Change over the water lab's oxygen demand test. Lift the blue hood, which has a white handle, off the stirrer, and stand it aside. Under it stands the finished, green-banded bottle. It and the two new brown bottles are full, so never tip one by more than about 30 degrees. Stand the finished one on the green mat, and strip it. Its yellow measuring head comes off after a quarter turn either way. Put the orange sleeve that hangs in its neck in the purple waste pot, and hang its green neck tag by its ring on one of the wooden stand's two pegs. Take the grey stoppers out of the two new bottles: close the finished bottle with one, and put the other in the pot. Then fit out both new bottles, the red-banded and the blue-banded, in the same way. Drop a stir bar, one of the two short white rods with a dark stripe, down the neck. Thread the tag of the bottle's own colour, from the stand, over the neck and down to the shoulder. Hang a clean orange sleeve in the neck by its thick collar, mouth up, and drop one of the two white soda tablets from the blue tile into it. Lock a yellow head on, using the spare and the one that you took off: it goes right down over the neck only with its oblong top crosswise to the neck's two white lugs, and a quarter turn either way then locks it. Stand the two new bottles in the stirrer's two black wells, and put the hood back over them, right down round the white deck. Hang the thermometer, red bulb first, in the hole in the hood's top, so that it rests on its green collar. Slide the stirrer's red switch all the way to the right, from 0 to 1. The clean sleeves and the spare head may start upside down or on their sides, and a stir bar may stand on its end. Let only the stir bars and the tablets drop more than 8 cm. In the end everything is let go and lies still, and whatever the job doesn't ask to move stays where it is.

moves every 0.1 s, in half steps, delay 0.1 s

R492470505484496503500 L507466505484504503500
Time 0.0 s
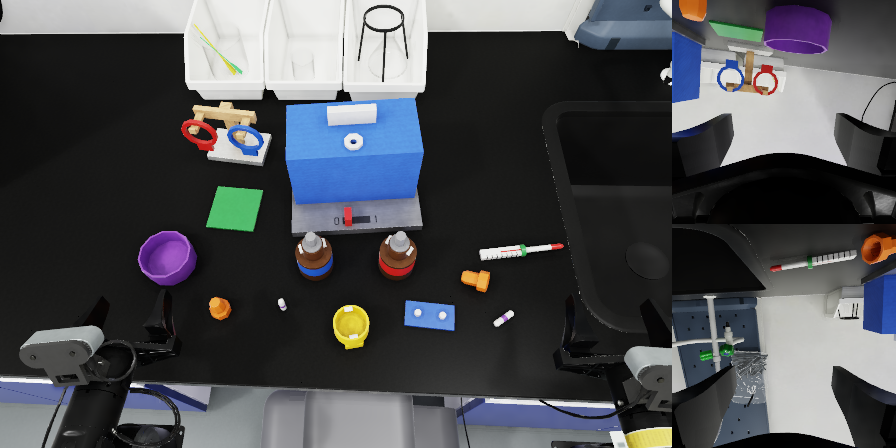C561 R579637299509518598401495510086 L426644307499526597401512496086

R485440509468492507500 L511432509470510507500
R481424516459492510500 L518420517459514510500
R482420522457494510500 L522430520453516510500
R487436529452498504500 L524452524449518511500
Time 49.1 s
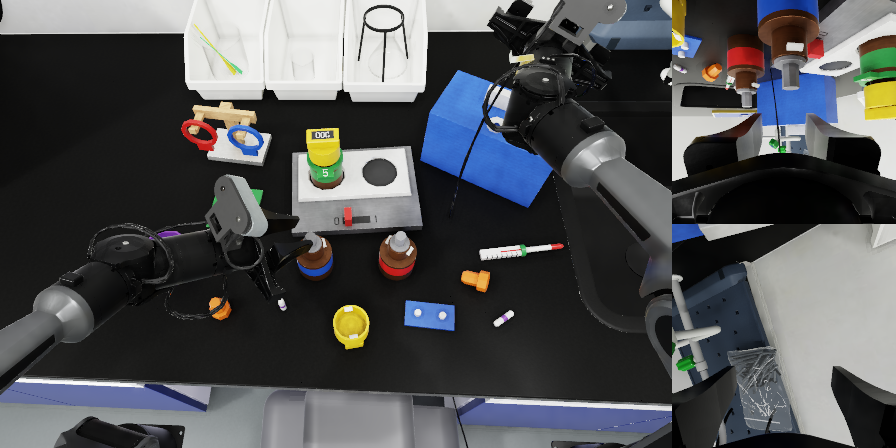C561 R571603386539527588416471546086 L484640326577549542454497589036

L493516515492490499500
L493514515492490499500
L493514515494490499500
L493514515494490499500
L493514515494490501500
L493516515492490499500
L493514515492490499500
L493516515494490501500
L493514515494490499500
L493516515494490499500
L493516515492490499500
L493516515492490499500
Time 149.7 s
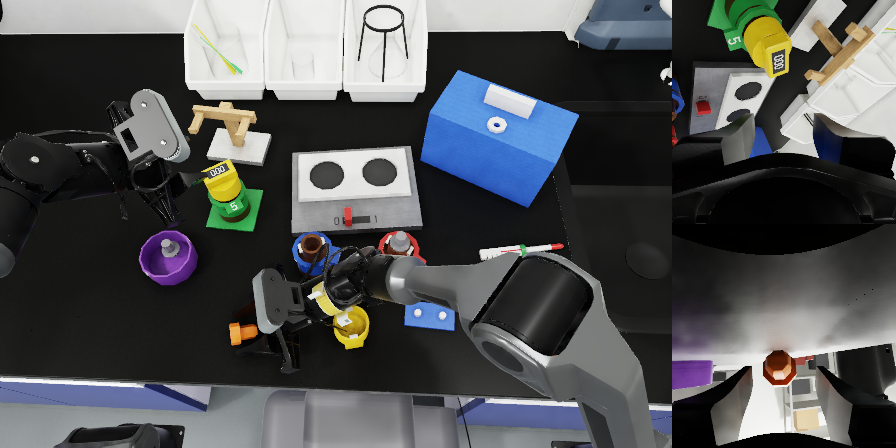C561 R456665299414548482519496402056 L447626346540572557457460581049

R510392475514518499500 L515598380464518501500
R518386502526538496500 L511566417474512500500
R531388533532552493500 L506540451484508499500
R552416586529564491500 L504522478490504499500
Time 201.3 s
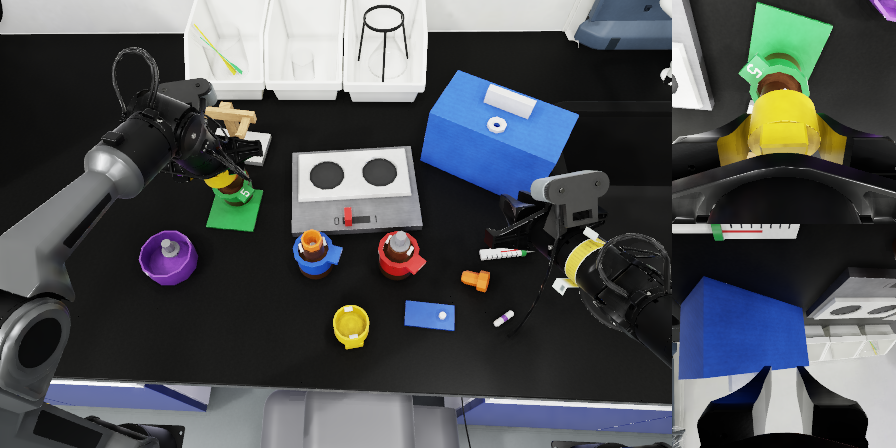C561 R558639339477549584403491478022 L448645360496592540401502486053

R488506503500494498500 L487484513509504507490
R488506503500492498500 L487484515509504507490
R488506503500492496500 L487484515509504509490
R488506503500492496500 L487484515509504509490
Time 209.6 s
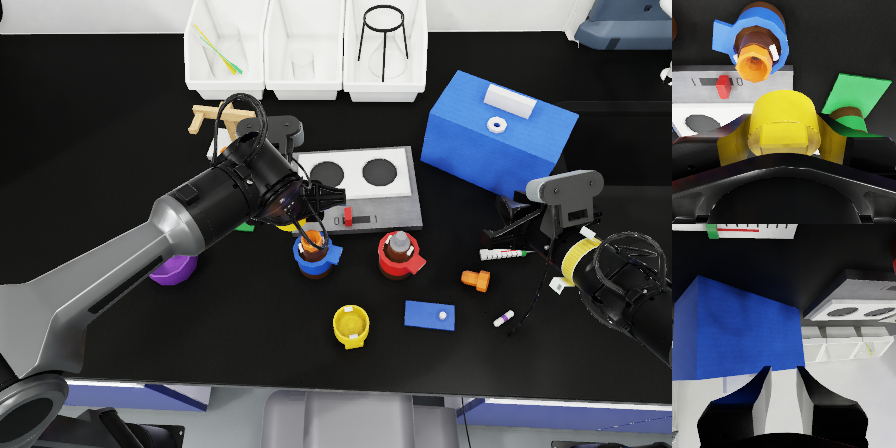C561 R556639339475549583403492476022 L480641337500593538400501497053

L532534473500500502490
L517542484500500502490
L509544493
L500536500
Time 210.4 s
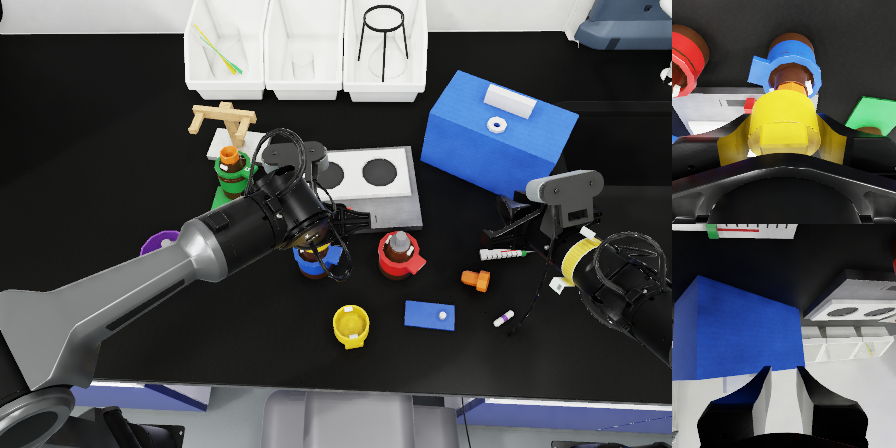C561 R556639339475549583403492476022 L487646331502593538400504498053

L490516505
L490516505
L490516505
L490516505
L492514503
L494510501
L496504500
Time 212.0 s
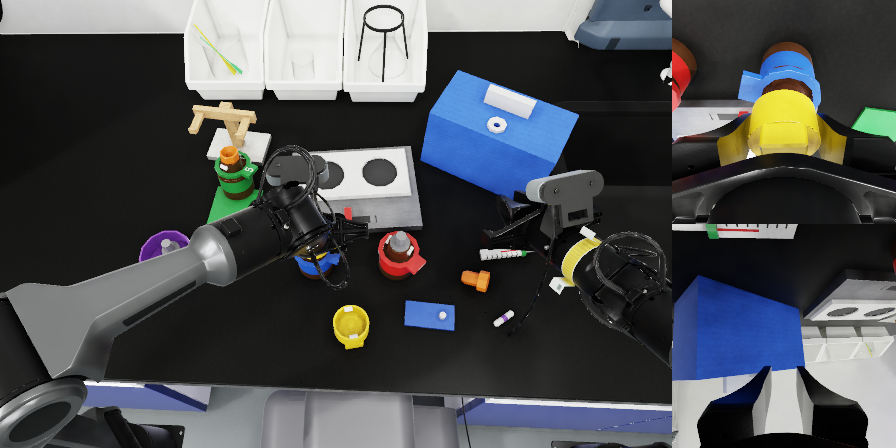C561 R556639339475549583403492476022 L486653332501593538400502498053

L498518500
L498522498
L498524496
L500520498
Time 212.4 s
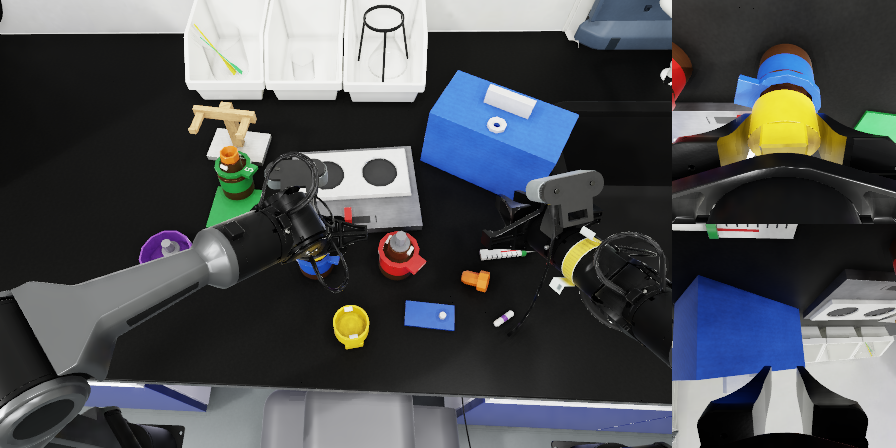C561 R556639339475549583403492476022 L486656332501592538400502498053

L498512498
L498510496
L498510496
L498510496
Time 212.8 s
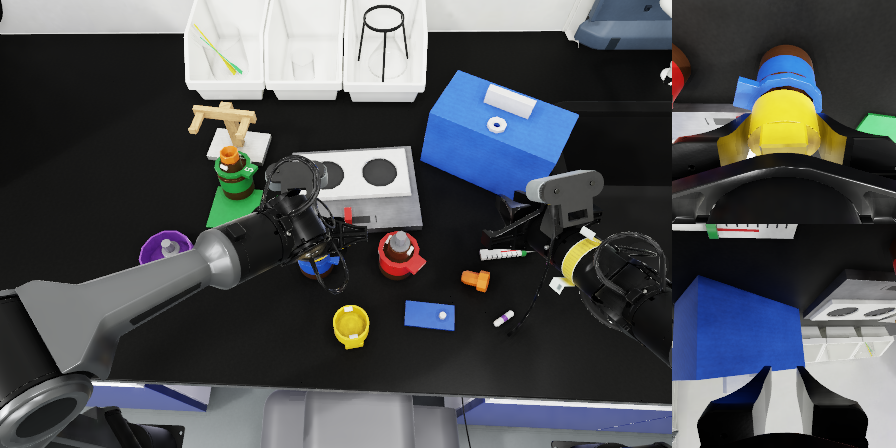C561 R556639339475549583403492476022 L486656332501592539400503497053

L498510496
L498510496
L498510496
L498510496
L498510496
L498508496
L498508496
L498508496
L498510496
L495514494494498501490
L493516493494498501490
L497512490494512499490
L501506490496528496490
L503506490496540498490
L503506492498544498490
L505506493498544498490
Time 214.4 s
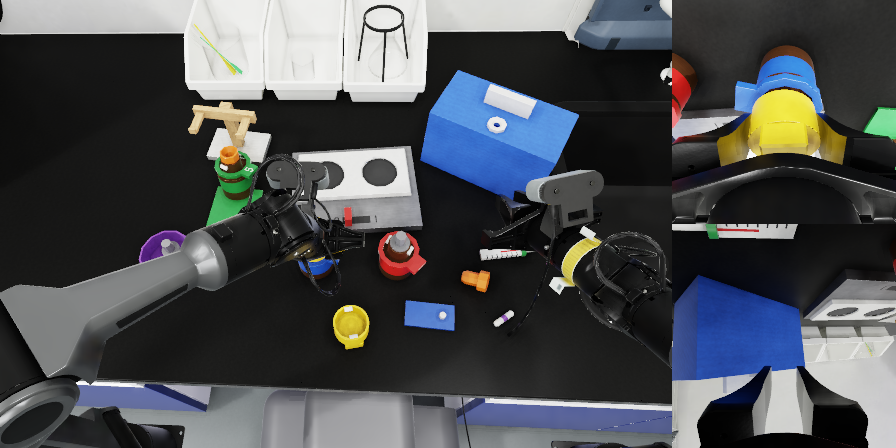C561 R556639339475549583403492476022 L486656332509592538401504512053

L505506493498544498490
L505506493498544498490
L505506493498546498490
L508504495498546498490
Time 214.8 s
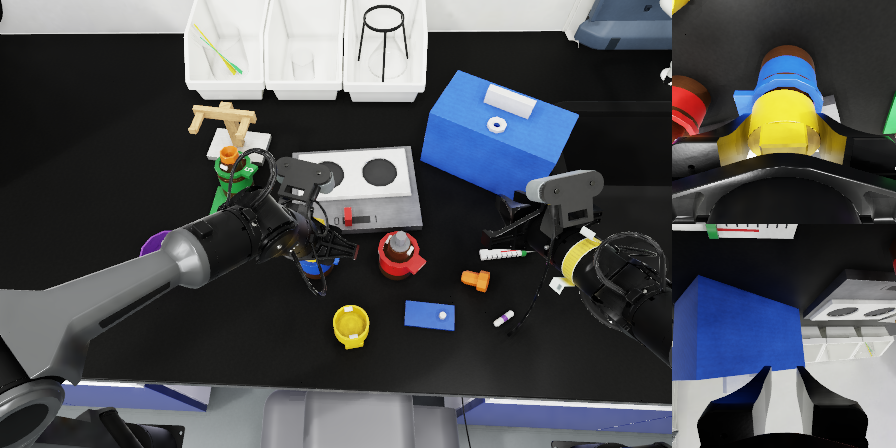C561 R556639339475549583403492476022 L486656332518592535407504536053

L508504495498544496490
L507504493498544496490
L507506493496544496490
L509506493496544496490
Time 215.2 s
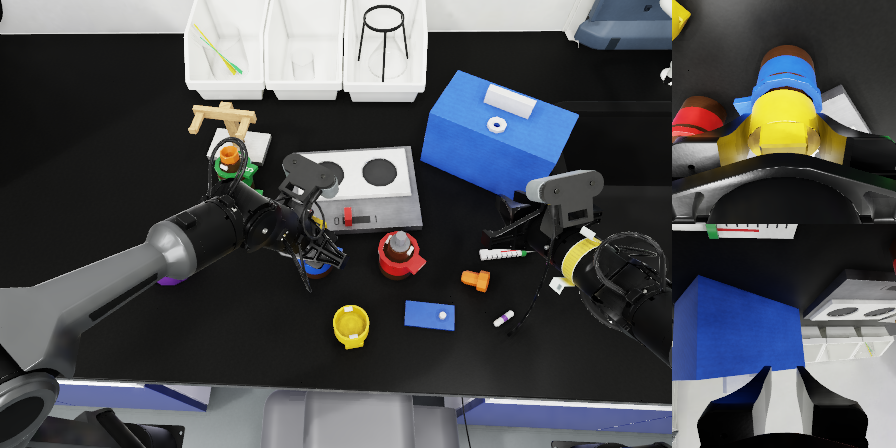C561 R556639339475549583403492476022 L486656331526592529419504559053

L511506493496544496490
L513506493496544496490
L513504491494546497490
L515504489493546495490
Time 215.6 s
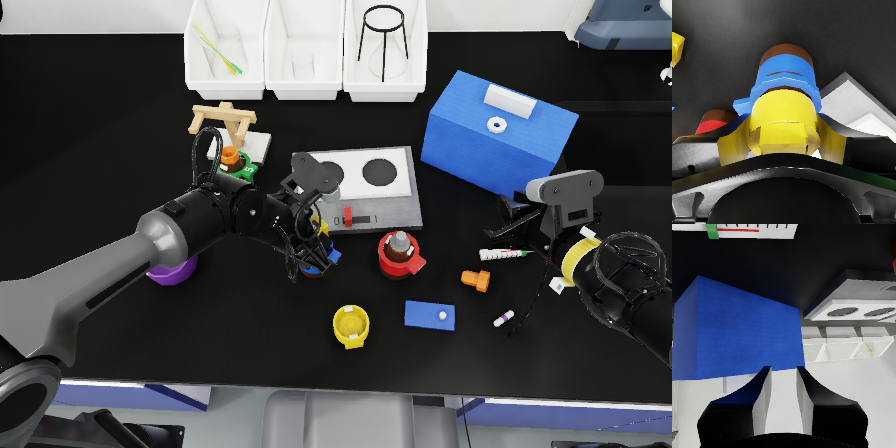C561 R556639339475549583403492476022 L487656331533592523436503577053

L515502487493546495490
L515500487493546493490
L515500485491544493490
L515500485493546495490
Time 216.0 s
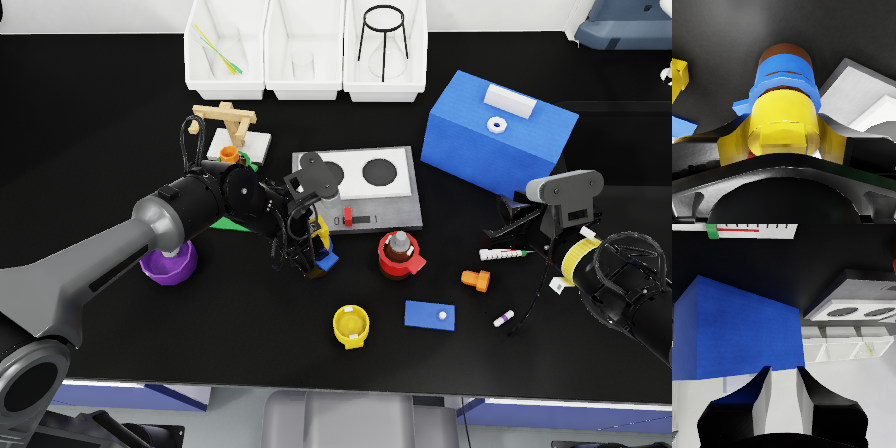C561 R556639339475549583403492476022 L486656331537592514458503591053

L515500487493546495490
L515498487493532495490
L515498487491516493490
L515498489491504493490
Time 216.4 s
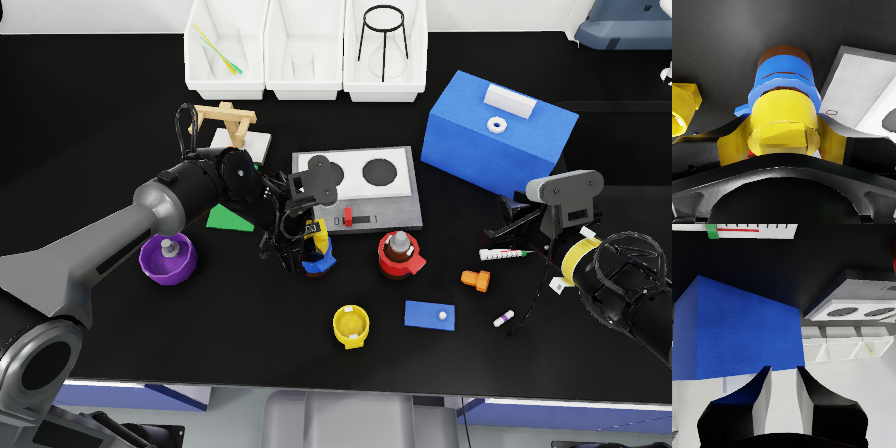C561 R556639339475549583403492476022 L486656331539592507479502598053

L515498489491500493490
L515498489489500493490
L515498489489500493490
L515498489491500493490
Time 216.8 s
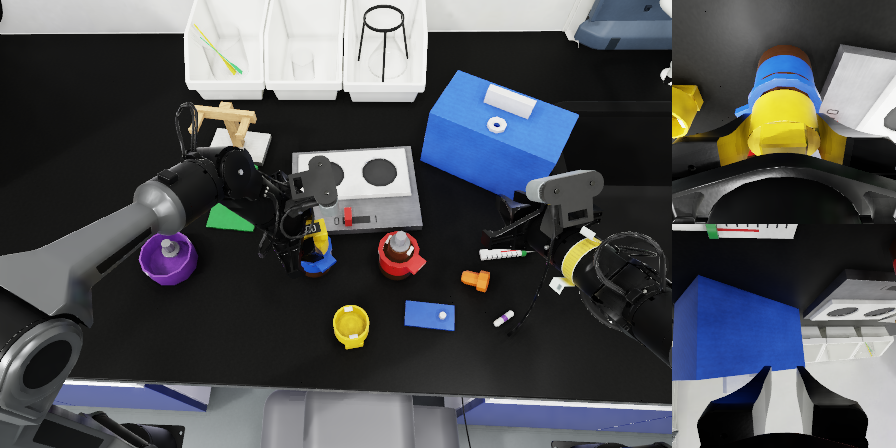C561 R556639339475549583403492476022 L486656331539592506480502598053

L515498489491498493490
L515498489491498493490
L515498489491498493490
L515498489491498493490
L515498489491498493490
L513498489491498493490
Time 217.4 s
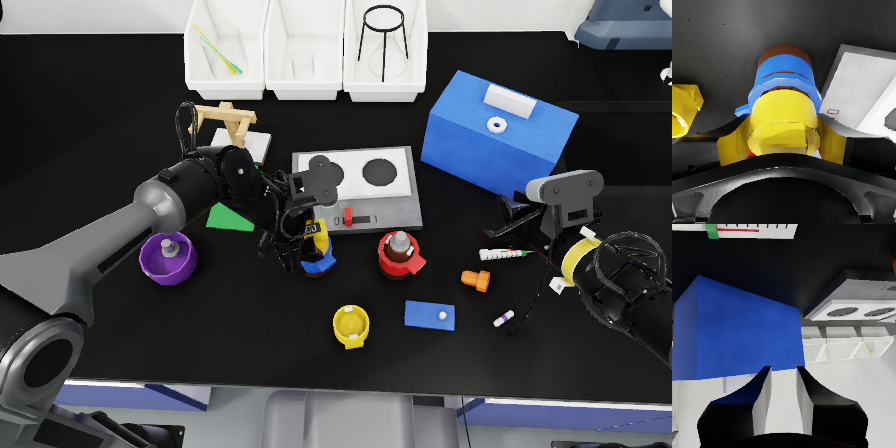C561 R556639339475549583403492476022 L486656331539592506480502598053

L511500489493500495490
L509500491496500496490
L507500493
L507500491
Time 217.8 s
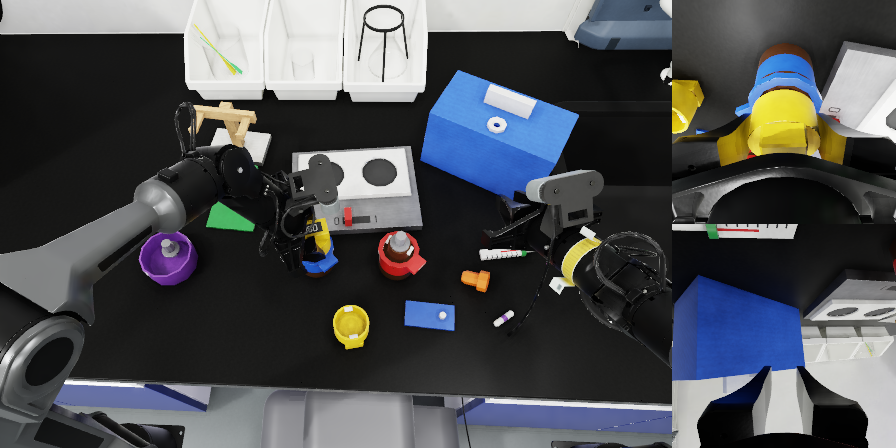C561 R556639339475549583403492476022 L487656331540591505480503598053

L507500491496500496490
L507500491494500497490
L507500491
L507500491
L507500491
L507500491
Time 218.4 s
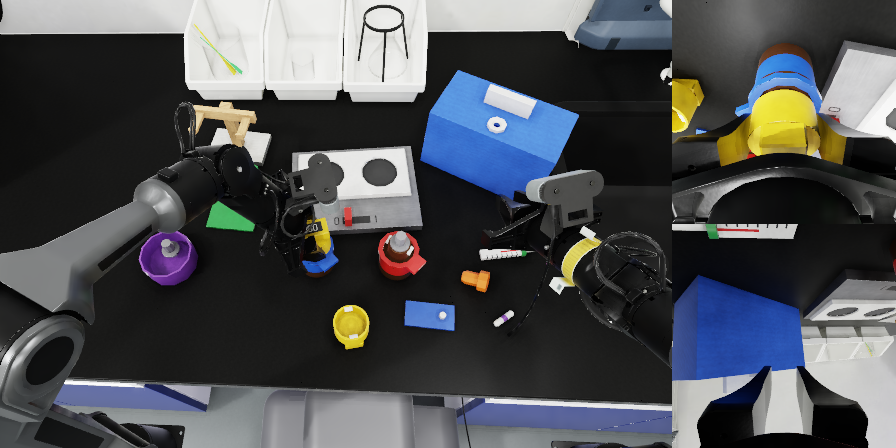C561 R556639339475549583403492476022 L487656331541591505480504598053

L505500491
L505500493
L505500493
L505500491
L505500491
L505500493
L505500493
L505500491
L505500493
L503500492
L503502492
L503502492
L503502490496514500490
L503502488496528500490
L503500488496538498490
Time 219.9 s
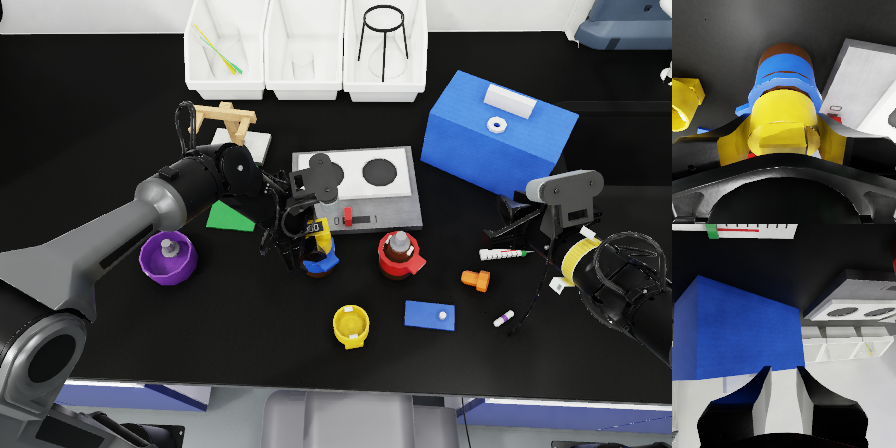C561 R556639339475549583403492476022 L487656331541591503483504598053

L503500488496542498490
L501502494498542500490
L498504498500542500490
L498504498500528500490
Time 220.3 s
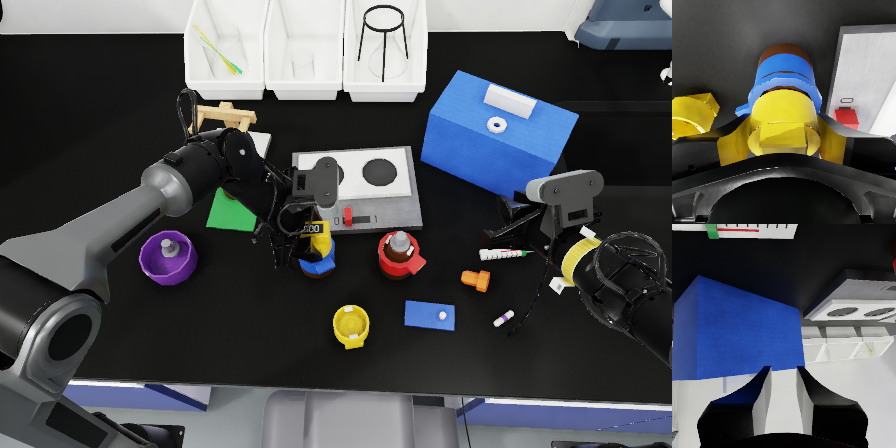C561 R556639339475549583403492476022 L487656330541591494505505600053

L498504498500516500490
L500504498
L500504498
L500504498
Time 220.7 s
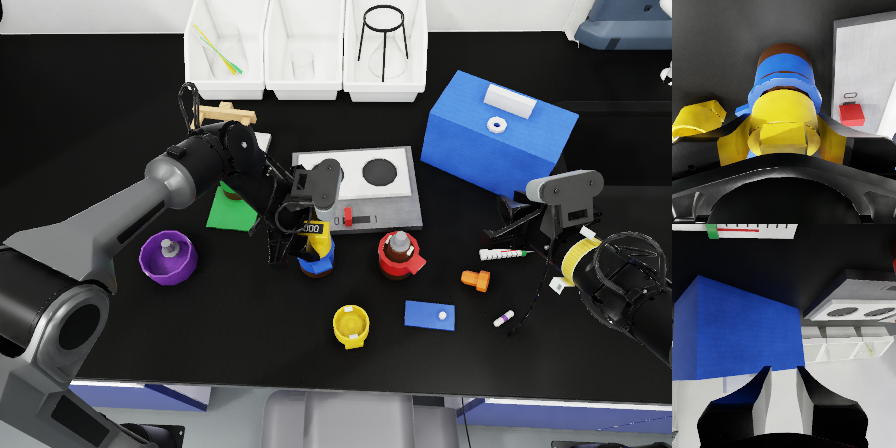C561 R556639339475549583403492476022 L487656330540591490514504599053

L500504498
L500504498
L500504498
L500504498
L500504498
L500504498
L500504498
L500504498
L500504498
L500506496
L498504496498514502490
L496504496498530502490
L498506496502540502490
L497506494504544500490
L497506494504530500490
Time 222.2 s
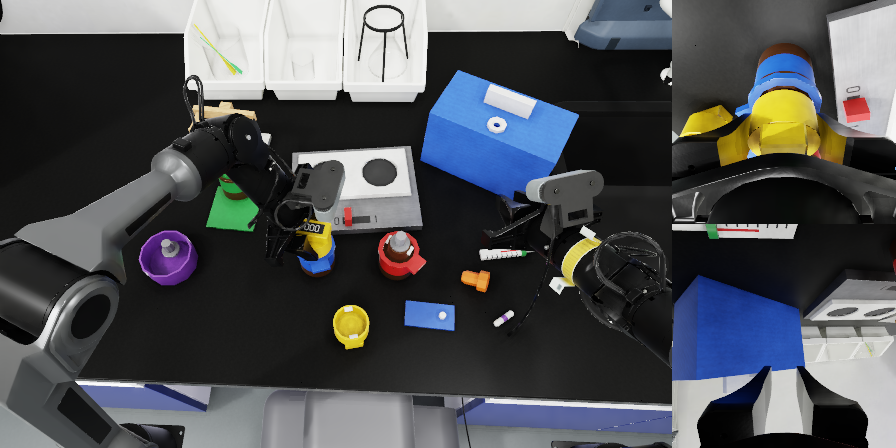C561 R556639339475549583403492476022 L487656330538591486527504596053

L497504494502516500490
L497504494498506502490
L497504494
L497504494
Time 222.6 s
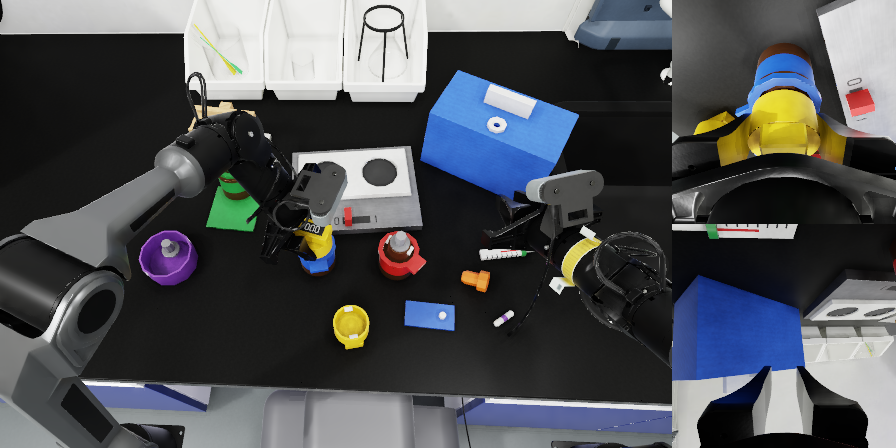C561 R556639339475549583403492476022 L487656330538591484536502593053

L497504494
L497504494
L497504494
L498504496
L498504496
L498504496
L498504496
L498504496
L498504496500502502528
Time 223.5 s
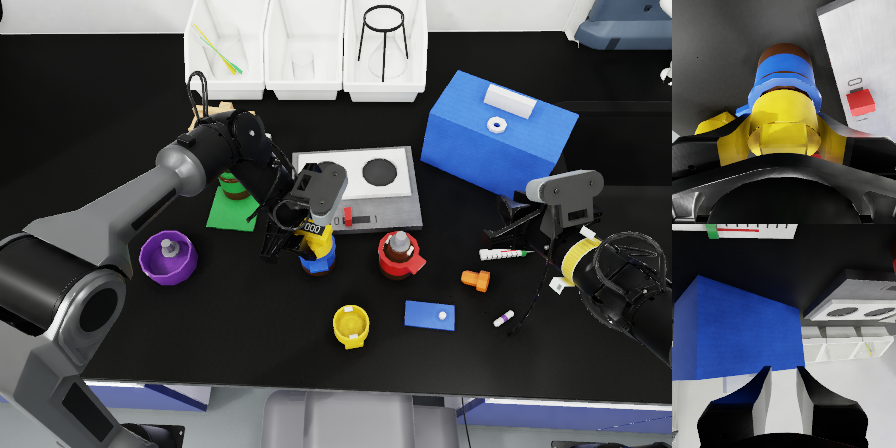C561 R556639339475549583403492476022 L487656330537591483537502593053

L498504496500502502528
L498502496500502500523
L500488500
L500480504506500495500
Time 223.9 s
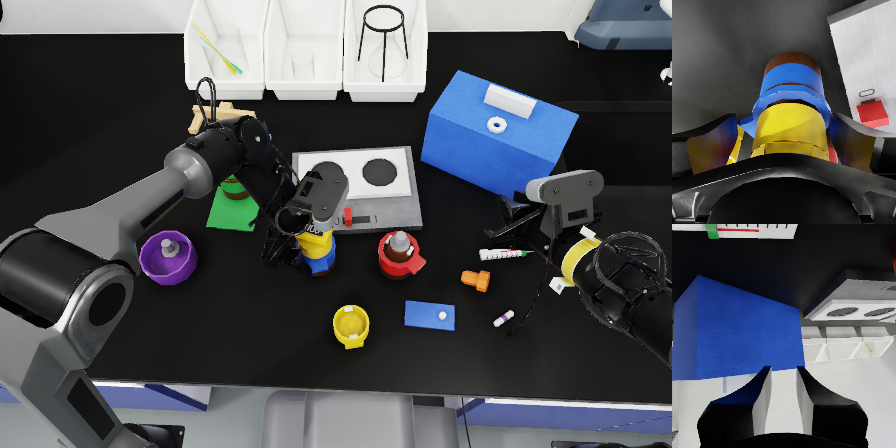C561 R556639339475549583403492476022 L486660329535592480537506593079

L501478506506498495500
L503476506506498495500
L505446510511494489500
L509416513518492482500
L505398516523486484500
L499394514523484486500
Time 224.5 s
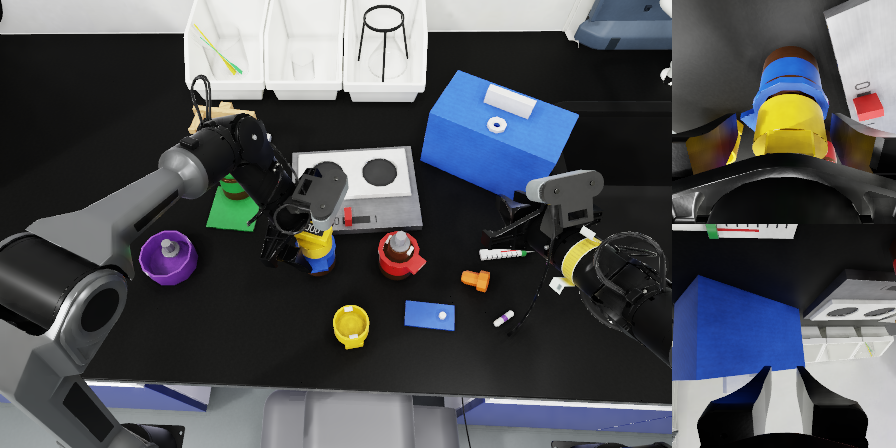C561 R556639339475549583403492476022 L487656329537591483537502593079

L489404517529464491500
L482410520536446495500
L474414522541428490500
L474416524547422484500
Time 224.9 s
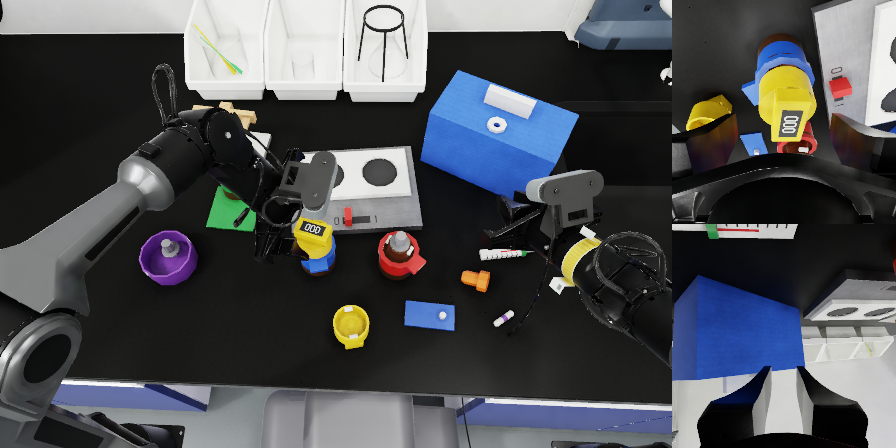C561 R556639339475549583403492476022 L485645330539592502519490598079

L474416522544420474500
L474414522543418466500
L476420522533418461500
L478426520524420456500
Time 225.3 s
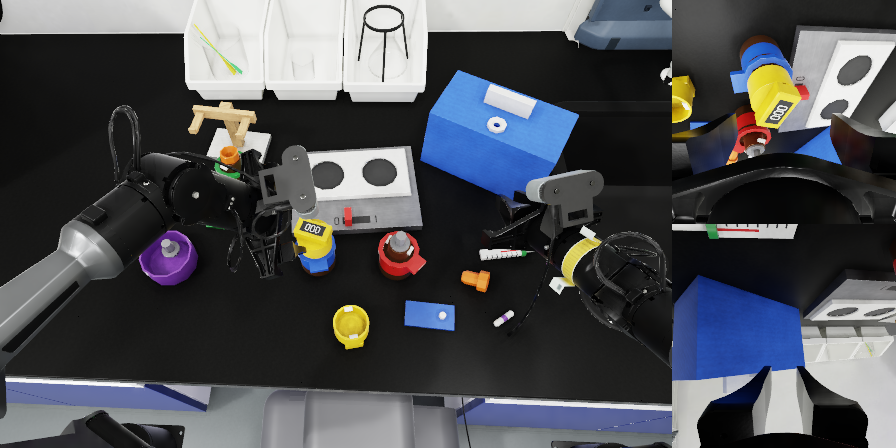C561 R556639339475549583403492476022 L480637329538586533476474594079

L484446524508422459500
L490462525497422464500
L504474524487426471500
L516478521484430477500
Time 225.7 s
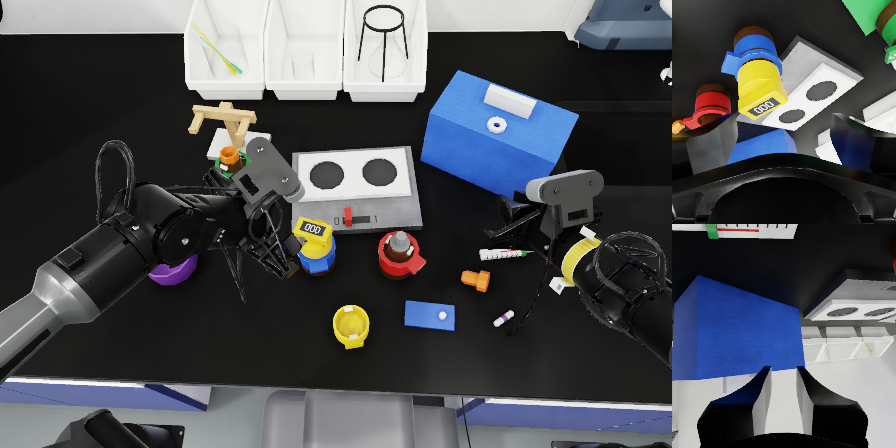C561 R556639339475549583403492476022 L477635329532583546435485574079

L528478520486440481500
L536478519493448485500
L538480519499460488500
L538482521503466492500
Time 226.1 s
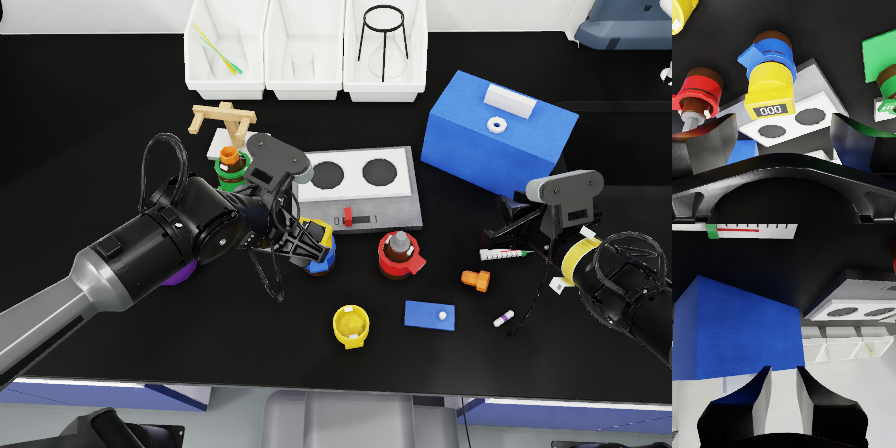C561 R556639339475549583403492476022 L481637327522588542413499549079

L532492523507476493500
L526500524509484493500
L516492527514492495500
L510480527516498495500
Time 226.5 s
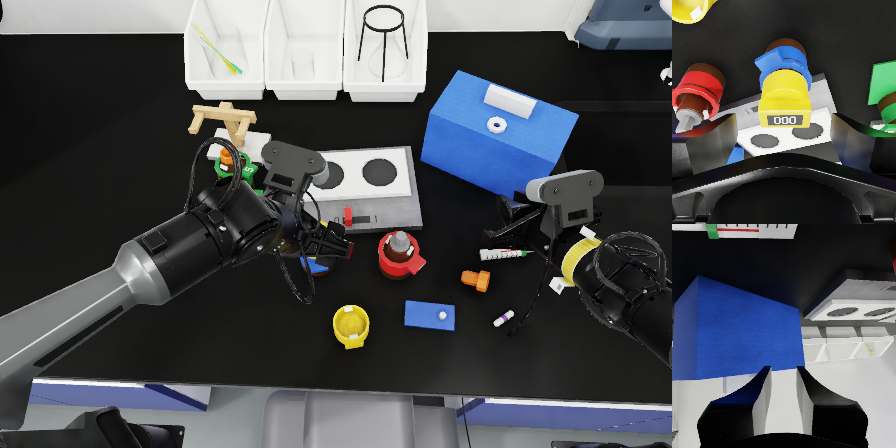C561 R556639339475549583403492476022 L485641327516591539407501536079

L508472527518502494500
L506470528518504494500
L508470527518504494500
L506470528518504494500
L506470528518504494500
L506470528518504494500
L506470528518504494500
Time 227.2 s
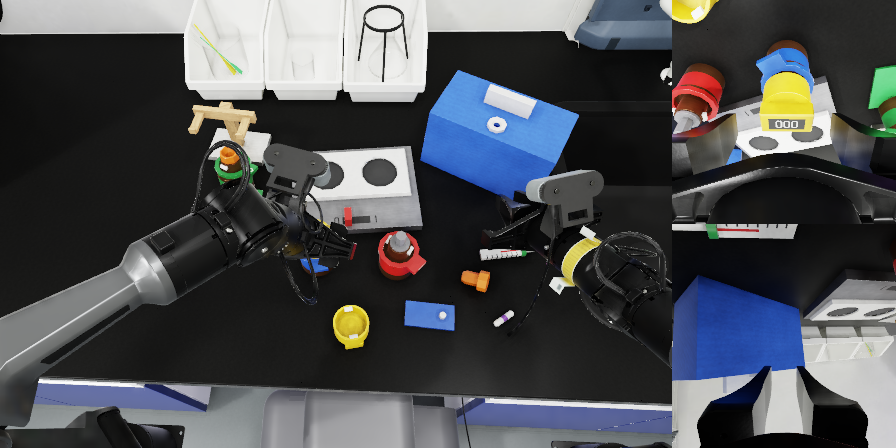C561 R556639339475549583403492476022 L485642327516591539406502535079

L506470528518504494500
L506468528518502494500
L506468528518502494500
L506468528518502494500
L500500500500500500500
hold
L500496504
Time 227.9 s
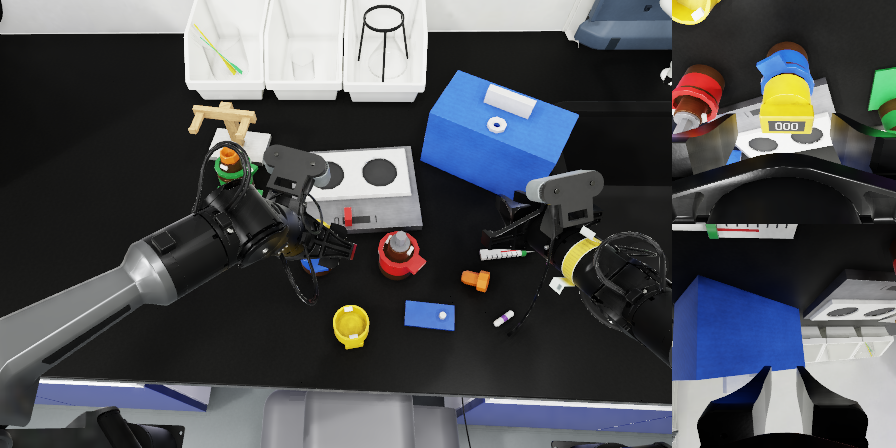C561 R556639339475549583403492476022 L485643326515591538406502534079

L503484514508502497500
L504478520512502497500
L504476520514502497500
L504476522514504497500
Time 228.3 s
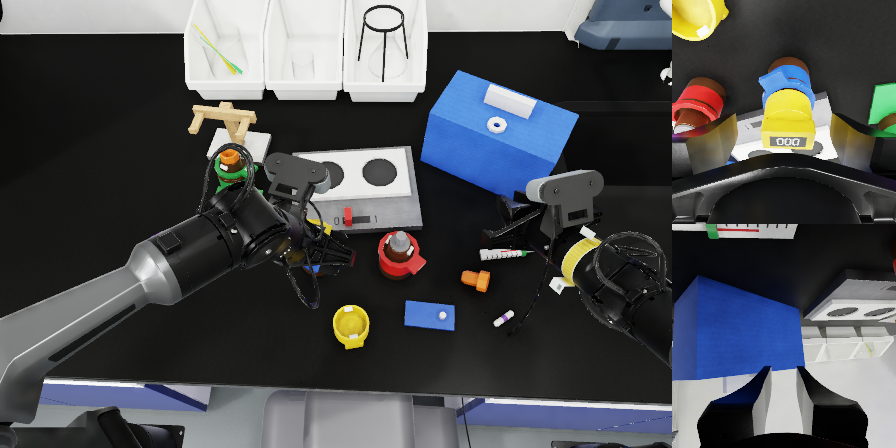C561 R556639339475549583403492476022 L485645324514593534406502533079

L504476522514502497500
L504476522514502497500
L504476522514502497500
L504476522514502497500
L502476522514502497500
L504478520512502497500
L506480518510502495500
L505480516510502495500
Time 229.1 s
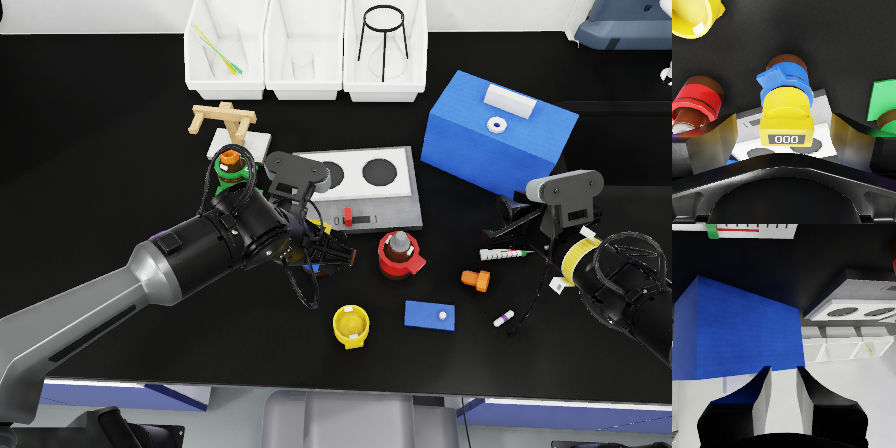C561 R556639339475549583403492476022 L485645325514592536406501533079

L505480516510502495500
L505480514510502495500
L503480514508502495500
L503480514508502495500
L503480514508502495500
L505480514508502495500
L505480514508502495500
L505480514508502495500
L505480512508502495500
L505480512508502495500
L505484512508502497500
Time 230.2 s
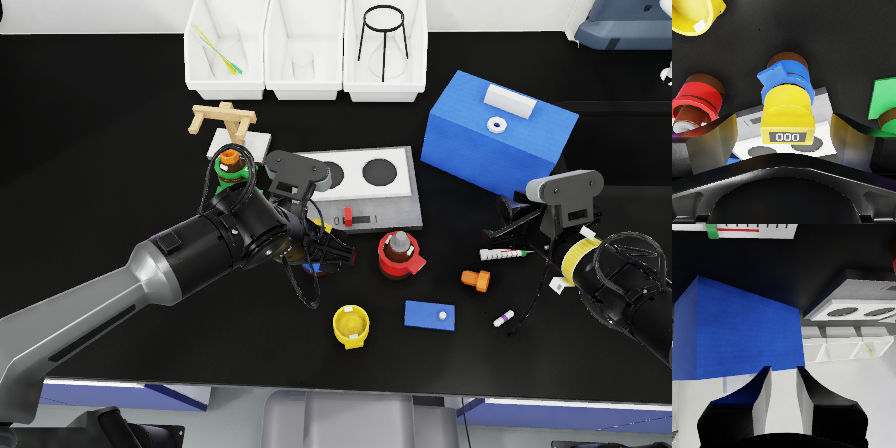C561 R556639339475549583403492476022 L485644325514592536406502534079

L503484512508502497500
L503484512508502497500
L503484512508502497500
L503484510508502497500
L503484510508502497500
L503484512506502495500
L503484510506502495500
L503484510506502497500
L505486510506502495500
L505486508506500495500
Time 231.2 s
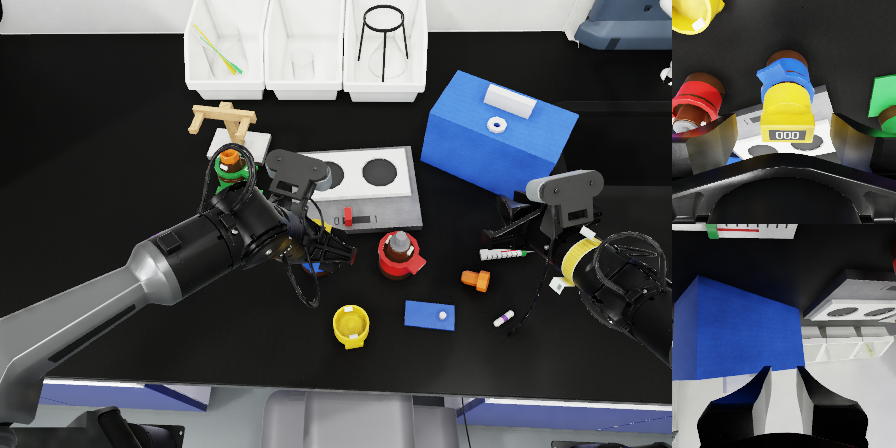C561 R556639339475549583403492476022 L485644325514592537406501534079

L503486508506500495500
L503486508506500495500
L503486508506500495500
L503486508506500495500
L503486508506500497500
L503490508
L501492506
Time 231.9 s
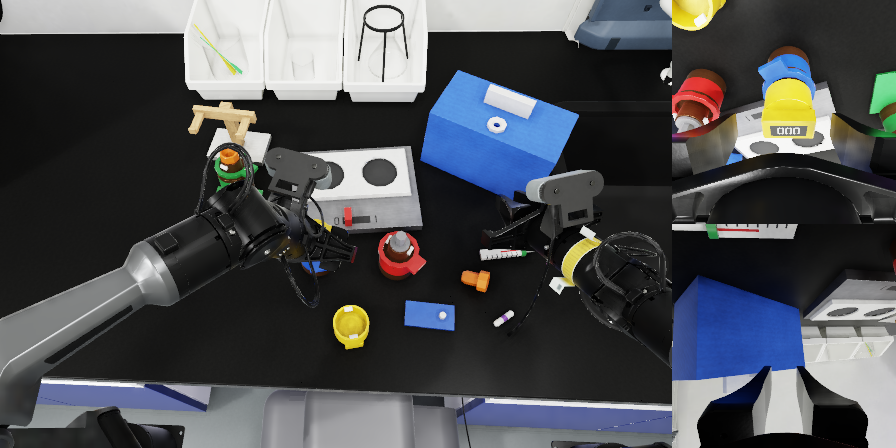C561 R556639339475549583403492476022 L485643326515591538406502534079

L501494506
L501494506
L500496504
L500498502500500500500
L500500500
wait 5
L496476500502500500500
L494452499504502498500
L493456511512502497500
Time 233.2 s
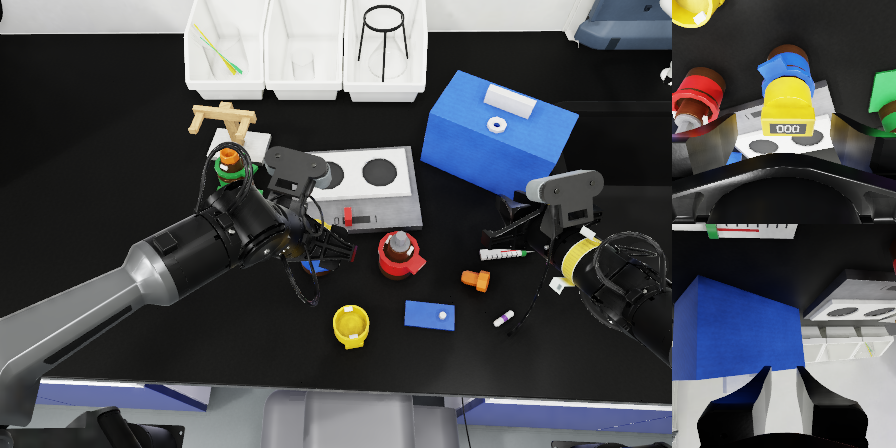C561 R556639339475549583403492476022 L485642326516591539406502534079

L494474523518504496500
L502504528514502499500
L510522527510502499500
L510522517
